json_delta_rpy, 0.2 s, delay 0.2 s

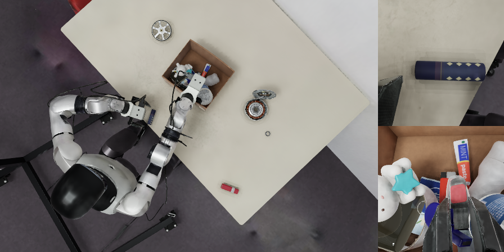R 493 -36 94, 77 17 -62, 14 -99 -10, 15. L 263 53 58, 18 -61 -77, -95 -30 2, 80. Camera 295 -150 1186, 4 3 -100, 60 -80 0

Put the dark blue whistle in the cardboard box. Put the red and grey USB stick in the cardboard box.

{"right": {"position": {"x": -0.3, "y": 0.8, "z": 0.2}, "rotation": {"roll": 0.2, "pitch": -0.2, "yaw": -0.1}, "grip": 0.38}, "left": {"position": {"x": -0.1, "y": -0.6, "z": 0.3}}}
